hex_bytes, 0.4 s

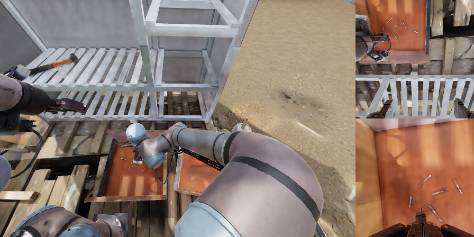R -181 754 272, -5 100 4, -99 -5 9, 1. L -371 344 283, -1 88 47, -100 0 -2, 87. Camera 897, 1 81 59, 100 -1 0

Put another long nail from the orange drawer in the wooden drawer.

8137DAA4E7F5810875FFF800800800800800800006
